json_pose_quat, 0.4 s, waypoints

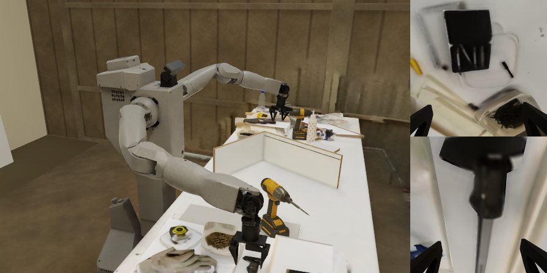R 665 -693 128, 2 -14 -99, 100 1 2, 78. L 569 753 180, -9 -9 -99, -67 -73 13, 89. Base. Camera 830 -1654 920, -29 89 -34, 95 31 0
{"right": {"position": [0.665, -0.693, 0.128], "rotation": [0.056, 0.703, 0.708, -0.044], "gripper": 0.078}, "left": {"position": [0.569, 0.753, 0.180], "rotation": [0.060, 0.930, -0.361, -0.024], "gripper": 0.089}, "base": [0.000, 0.000, 0.000]}

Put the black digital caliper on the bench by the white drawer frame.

{"right": {"position": [0.665, -0.692, 0.093], "rotation": [0.053, 0.710, 0.701, -0.049], "gripper": 0.080}, "left": {"position": [0.568, 0.753, 0.180], "rotation": [0.060, 0.930, -0.361, -0.025]}}
